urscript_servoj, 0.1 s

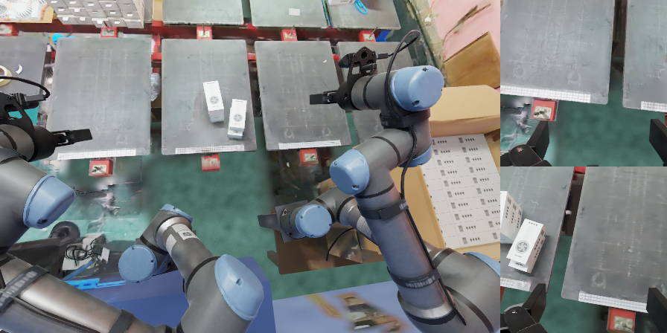R joints -72 -53 -113 -76 83 15, 372 -362 425, 49 2 -87, 0 -100 -2, 88. L joints -46 -54 -111 -85 71 40, 373 363 409, 45 -2 -89, 0 -100 2, 88. Camera 79 3 986, 21 -15 -97, -22 -97 11
servoj([-1.2568, -0.9253, -1.9637, -1.3223, 1.4417, 0.2656]) # right
rq_move(0) # right
servoj([-0.7942, -0.9493, -1.9414, -1.4846, 1.2389, 0.7049]) # left
rq_move(0) # left

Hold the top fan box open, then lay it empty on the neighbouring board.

servoj([-1.2533, -0.9573, -1.9390, -1.3346, 1.4518, 0.2682]) # right
